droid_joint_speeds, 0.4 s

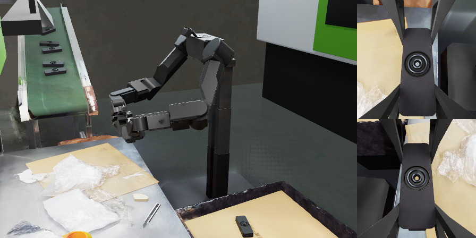R joints -44 2 40 -52 -23 67 41, 576 89 127, -7 70 -71, 100 9 0, 43. L joints 40 -37 -45 66 34 -66 -26, 566 175 126, 8 -70 -71, -99 -12 0, 43. Torso joints 66. Base. Camera 896 1883 860, -30 -89 -34, -95 32 0

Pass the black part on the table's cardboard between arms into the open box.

[0.00, 0.00, 0.00, 0.00, 0.00, 0.00, -0.03, 0.25, 0.00, 0.00, 0.00, 0.00, 0.00, 0.00, 0.00, 1.00, 0.000, 0.000, 0.000, 0.000]
